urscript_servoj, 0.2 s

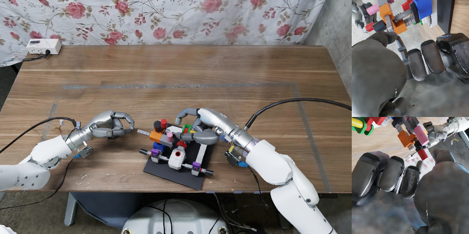R joints -79 -34 -4 -139 -12 -10 25, 407 -12 231, 3 83 -56, -100 5 2, 26, tips -51 -136 238, -49 -170 238, -18 -133 140, 0 -134 138, 15 -145 126. L joints -4 55 126 -69 -85 -64 -28, 454 137 152, -36 -93 -1, 86 -33 -40, 0, tips -53 161 210, -55 167 212, -27 150 121, -12 153 121, 8 162 108. Camera 32 1 866, 55 -1 -84, -1 -100 0
servoj([-1.3831, -0.6009, -0.0728, -2.4322, -0.2024, -0.1803, 0.4322]) # right
rq_move(186) # right
set_thumb([-0.051, -0.136, 0.238]) # right
set_index([-0.049, -0.170, 0.238]) # right
set_middle([-0.018, -0.133, 0.140]) # right
set_ring([0.000, -0.134, 0.138]) # right
set_little([0.015, -0.145, 0.126]) # right
servoj([-0.0706, 0.9513, 2.2043, -1.1985, -1.4857, -1.1249, -0.4862]) # left
rq_move(255) # left
set_thumb([-0.053, 0.161, 0.210]) # left
set_index([-0.055, 0.167, 0.212]) # left
set_middle([-0.027, 0.150, 0.121]) # left
set_ring([-0.012, 0.153, 0.121]) # left
set_little([0.008, 0.162, 0.108]) # left

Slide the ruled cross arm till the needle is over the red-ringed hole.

rq_move(179) # right
set_thumb([-0.050, -0.136, 0.238]) # right
set_index([-0.048, -0.169, 0.237]) # right
servoj([-0.0750, 0.9519, 2.2032, -1.2214, -1.4511, -1.1226, -0.4423]) # left
